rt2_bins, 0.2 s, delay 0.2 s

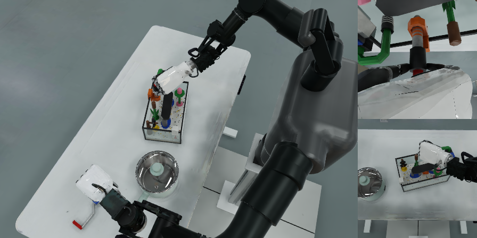R 497 -24 171, 67 2 -74, -2 100 1, 25, tips -30 101 192, -31 160 204, -32 117 142, -51 122 141, -69 129 139. L 474 389 202, 26 -34 -90, 92 -19 34, 28, tips 12 99 199, 12 158 209, 20 115 147, 38 118 146, 56 125 146. Camera 148 525 1002, 21 -46 -86, -91 -41 0

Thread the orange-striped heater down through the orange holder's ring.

0 128 127 123 128 128 128 255 128 128 128 128 128 128 128 128 128 128 128 128 128 128 128 128 128 128 128 128 128 175 128 128 128 128 128 128 128 128 128 128 128 128 128 128 128
